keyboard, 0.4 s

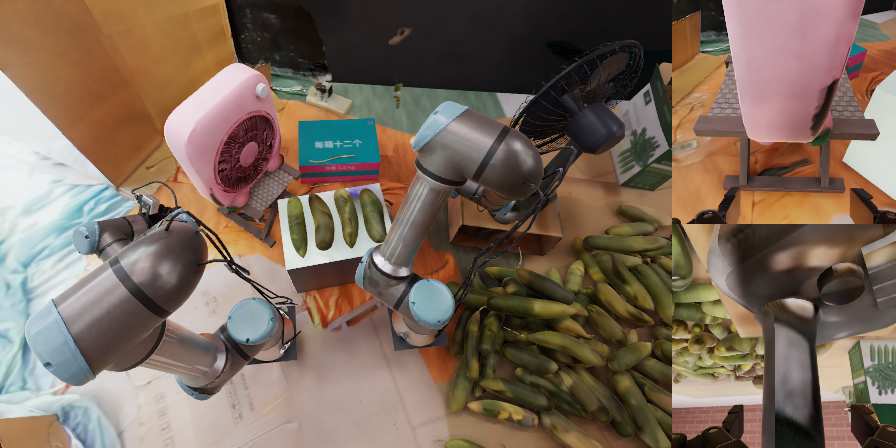R 619 924 624, 87 47 -16, 18 0 98, 87. L -483 930 517, 41 71 58, 83 -1 -56, 87. Camera 1249, -2 89 46, 100 2 0

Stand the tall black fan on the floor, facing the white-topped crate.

R> d4 r1 s1
